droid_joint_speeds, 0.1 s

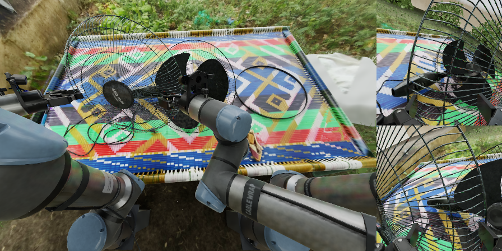R joints -28 -82 -132 4 70 29, 452 59 332, 69 55 -46, 48 -83 -28, 88. L joints -28 -91 -108 -118 31 115, 485 440 300, 59 -73 -35, -61 -68 40, 88. Camera 87 -5 754, 48 0 -88, 0 -100 0

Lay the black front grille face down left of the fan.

[0.03, -0.09, 0.01, 0.17, -0.04, -0.10, 0.00, 0.07, -0.03, 0.01, -0.12, -0.05, 0.22, 0.00]
